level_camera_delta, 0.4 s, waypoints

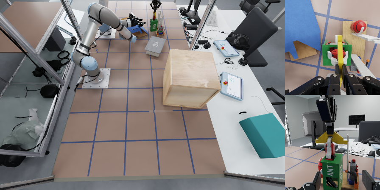R 27 793 1411, 88 12 46, 47 0 -89, 73. L 154 733 1504, 1 100 -1, 97 -1 24, 8. Camera 993, 2 87 49, 100 -2 0

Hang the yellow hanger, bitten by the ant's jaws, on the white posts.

R500500500500500500501 L519502504500500500492
